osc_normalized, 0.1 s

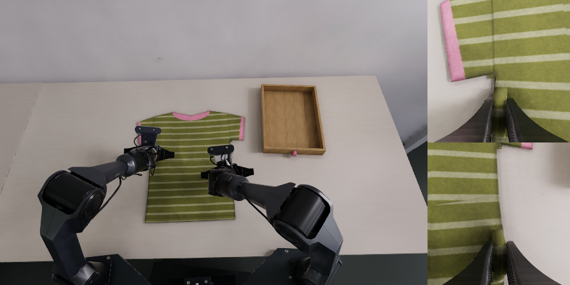R 317 -97 38, 47 -18 -86, -3 -98 19, 12. L 407 182 17, 51 13 -85, -3 -99 -17, 12. Camera -13 -45 887, 46 0 -89, -2 -100 -1

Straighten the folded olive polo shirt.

[0.004, 0.043, 0.075, -0.023, -0.001, -0.004, 1.00, 0.000, -0.004, 0.000, 0.000, 0.000, 0.000, 1.00]
